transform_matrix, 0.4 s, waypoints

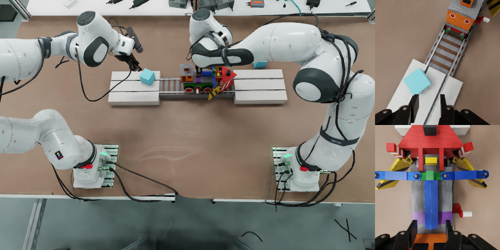R 423 -17 192, 0 0 -100, -100 0 0, 46. L 399 280 264, 13 -28 -95, -90 -44 0, 35. Camera -248 14 1157, 36 2 -93, 1 -100 -2
right matrix: 0.002 -1.000 -0.001 0.423 -1.000 -0.002 0.002 -0.017 -0.002 0.001 -1.000 0.192; gripper: 0.046
left matrix: 0.417 -0.899 0.132 0.399 -0.855 -0.438 -0.276 0.280 0.306 0.002 -0.952 0.264; gripper: 0.035

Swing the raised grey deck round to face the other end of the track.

right matrix: 0.003 -1.000 -0.002 0.423 -1.000 -0.003 0.001 -0.016 -0.001 0.002 -1.000 0.178
left matrix: 0.416 -0.899 0.135 0.399 -0.856 -0.437 -0.276 0.280 0.307 -0.001 -0.952 0.264; gripper: 0.034
